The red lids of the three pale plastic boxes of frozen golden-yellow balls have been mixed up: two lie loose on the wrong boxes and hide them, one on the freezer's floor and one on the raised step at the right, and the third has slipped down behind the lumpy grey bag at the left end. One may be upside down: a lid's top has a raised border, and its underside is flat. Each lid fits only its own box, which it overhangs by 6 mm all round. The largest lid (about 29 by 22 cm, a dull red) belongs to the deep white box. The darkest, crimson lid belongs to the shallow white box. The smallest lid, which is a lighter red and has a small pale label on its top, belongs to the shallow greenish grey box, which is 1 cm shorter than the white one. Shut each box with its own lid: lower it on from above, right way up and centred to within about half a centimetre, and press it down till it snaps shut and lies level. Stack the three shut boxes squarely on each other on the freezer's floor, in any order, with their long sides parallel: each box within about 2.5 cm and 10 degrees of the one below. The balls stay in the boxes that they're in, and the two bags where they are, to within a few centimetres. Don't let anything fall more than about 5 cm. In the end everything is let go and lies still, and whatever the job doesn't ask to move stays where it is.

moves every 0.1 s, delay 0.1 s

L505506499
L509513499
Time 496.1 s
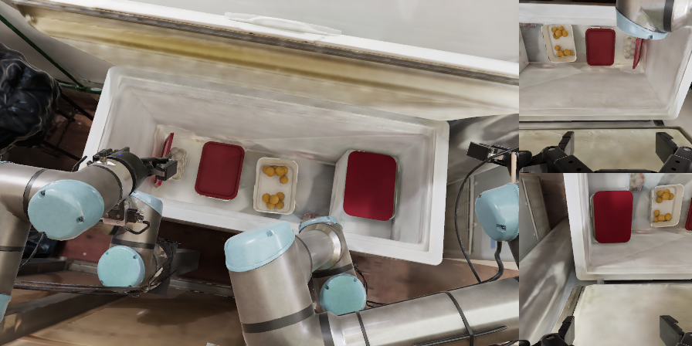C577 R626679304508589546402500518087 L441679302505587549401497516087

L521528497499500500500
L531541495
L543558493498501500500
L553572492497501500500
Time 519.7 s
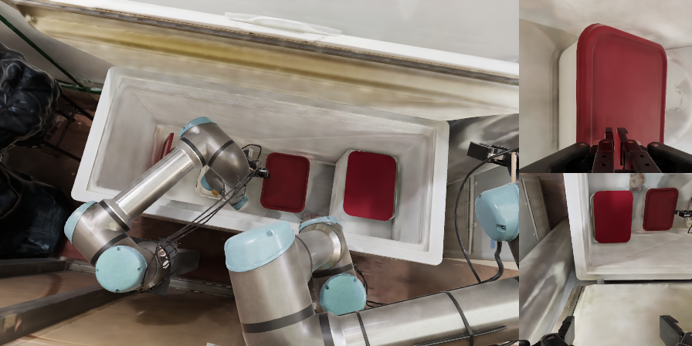C577 R626679304508589546402499518087 L515901335559580488579440488003

L563500489504502544500
L553501490504501539500
L543502492504501533500
L530510494503501523500
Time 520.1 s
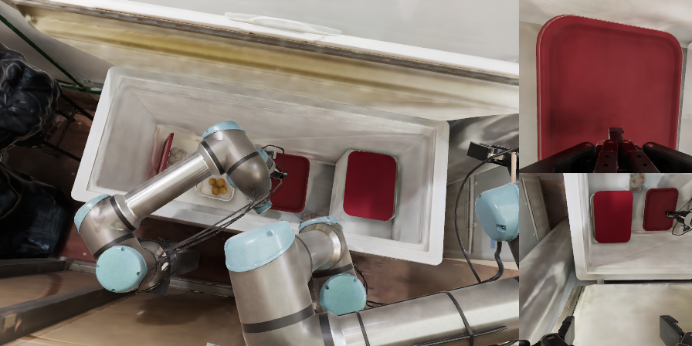C577 R626679304508589546402499518087 L530901332528595490594470486000

L520518496502501514500
L512521497501501508500
L507523498500500504500
L501521497
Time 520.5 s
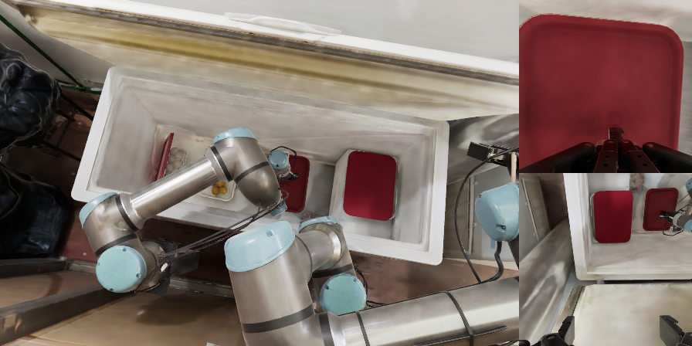C577 R626679304508589546402499518087 L535905331518598492597481485000

L500517498
L498514498
L498511499
L498510499
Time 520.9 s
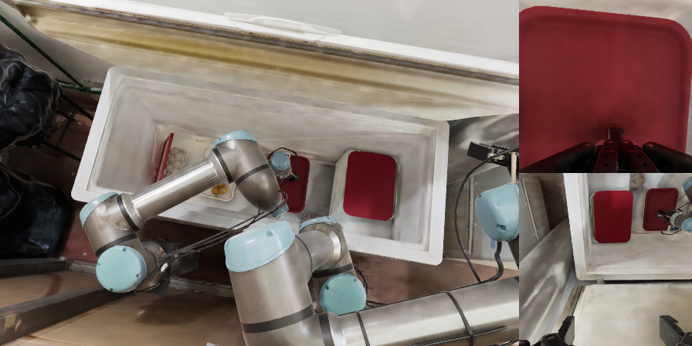C577 R626679304508589546402499518087 L535908331517598492597482485000

L498510499
L497511498
L497511498
L497509498
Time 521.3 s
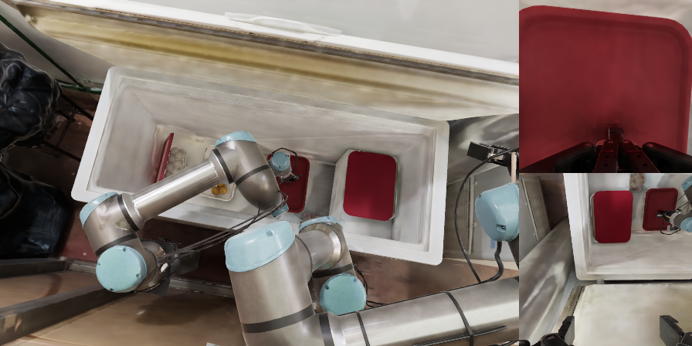C577 R626679304508589546402499518087 L536910331517598492597482485000

L500500500
hold
L499499500
L499494500
L499489500
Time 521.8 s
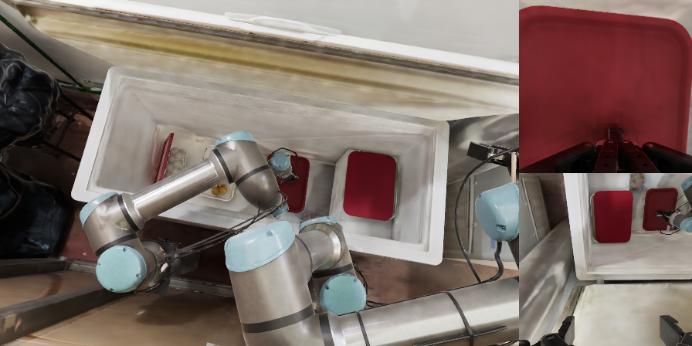C577 R626679304508589546402499518087 L536910331517598492597482485000

L499490500
L499492500
L499495499
L499498499
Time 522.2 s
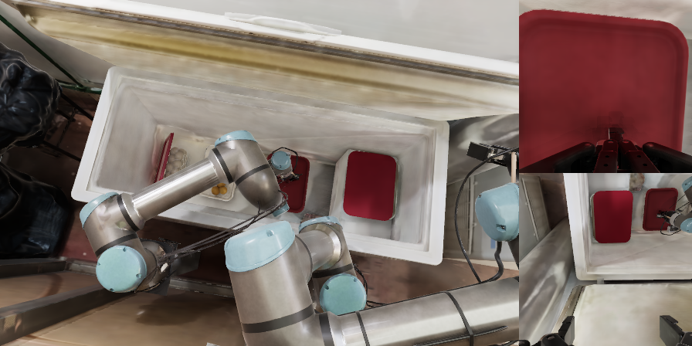C577 R626679304508589546402499518087 L536907331517598492597482485000

hold
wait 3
L497493499
L495486499
L483480501500500499530
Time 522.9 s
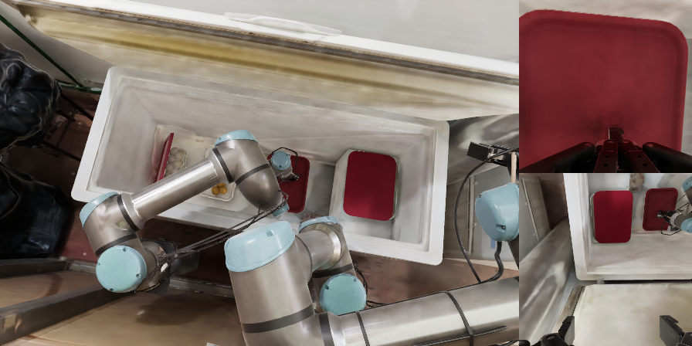C577 R626679304508589546402499518087 L535906331516598492597483485000

L472475502500501499530
L451482507500501499530
L433490511500501499530
L416499514500501499522
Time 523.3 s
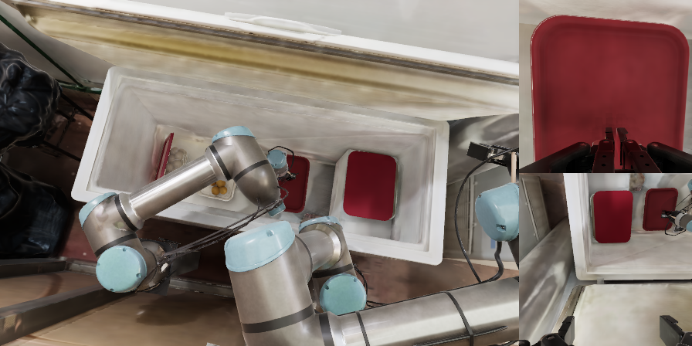C577 R626679304508589546402499518087 L527901332517598492597482484021

L405505517500501499508
L398508518
L394510518500502499500
L390512517
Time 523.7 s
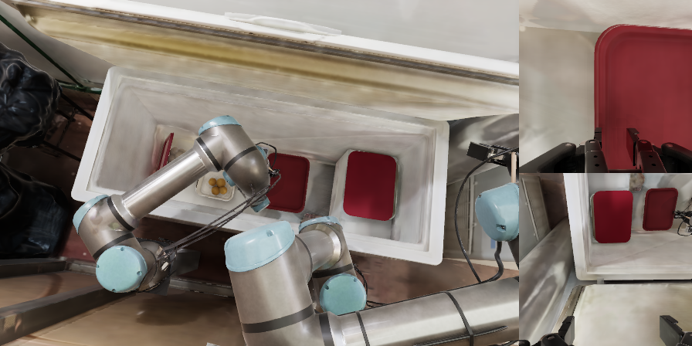C577 R626679304508589546402499518087 L505902337517598492597482483030

L389512517
L389512517
L389513516500502500500
L389513516
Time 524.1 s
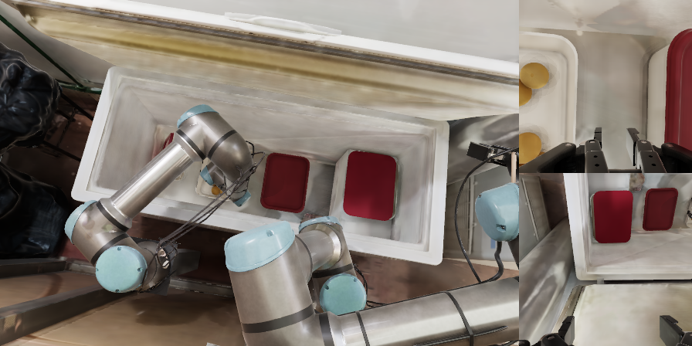C577 R626679304508589546402499518087 L479905342517598491597481482030

L389513516
L389513516500502499500
L390513516
L398512514
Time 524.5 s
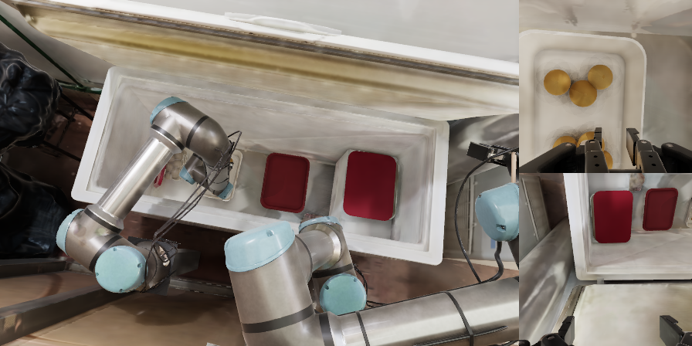C577 R626679304508589546402499518087 L452908347518598492596481480030

L406511512
L424509510500501500500
L440507508
L460506505
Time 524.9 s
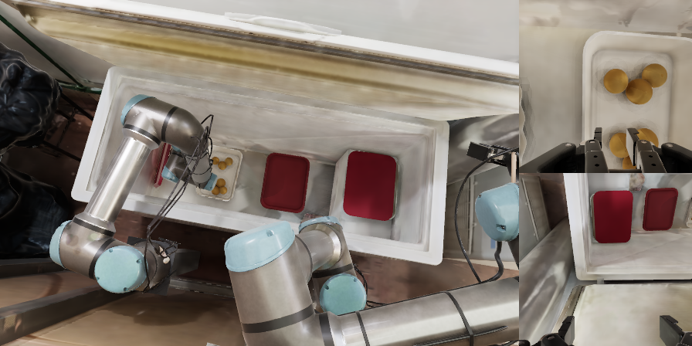C577 R626679304508589546402499518087 L431910351518598491596481479030

L475504502
L486503501
L493502500
L496502499
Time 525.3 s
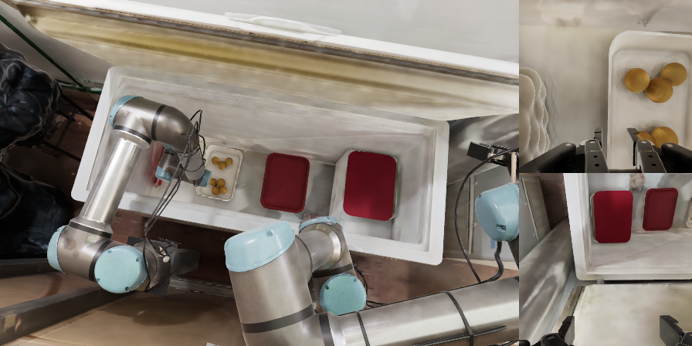C577 R626679304508589546402499518087 L426910352518598491596481479030

L498502499
L498502499
hold
hold
